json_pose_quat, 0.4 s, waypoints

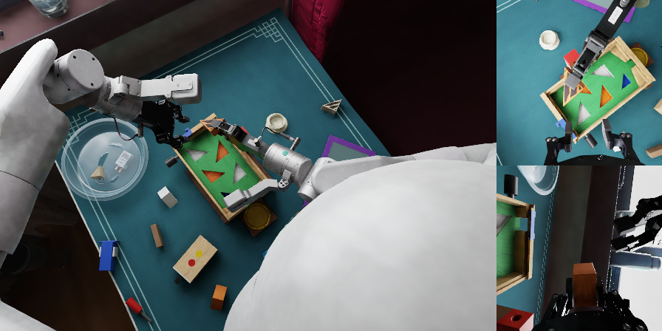R 395 -34 200, 87 41 -27, 21 17 96, 27. L 421 39 241, -23 -44 -87, -89 46 0, 38. Camera 124 56 916, 22 -14 -97, -52 -86 0
{"right": {"position": [0.395, -0.034, 0.200], "rotation": [0.340, 0.404, 0.686, 0.500], "gripper": 0.027}, "left": {"position": [0.421, 0.039, 0.241], "rotation": [0.218, 0.504, -0.825, 0.133], "gripper": 0.038}}

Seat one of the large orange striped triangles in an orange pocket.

{"right": {"position": [0.394, -0.018, 0.204], "rotation": [0.349, 0.368, 0.706, 0.495], "gripper": 0.016}, "left": {"position": [0.416, 0.028, 0.247], "rotation": [0.222, 0.487, -0.835, 0.129]}}
